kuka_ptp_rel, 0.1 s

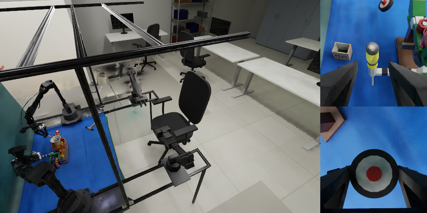R joints -64 3 38 41 61 -47, 201 -239 93, -34 49 -80, 62 -52 -58, 50. L joints 44 -5 34 -77 34 101, 209 76 216, -3 -87 -49, -100 3 1, 34. Camera -346 1033 1182, -32 -70 -63, -91 42 0

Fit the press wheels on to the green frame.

R: PTP_REL {A1 0.24, A2 1.72, A3 -0.68, A4 1.27, A5 2.61, A6 -0.05}
R: GRIP(8.5)
L: GRIP(35.0)
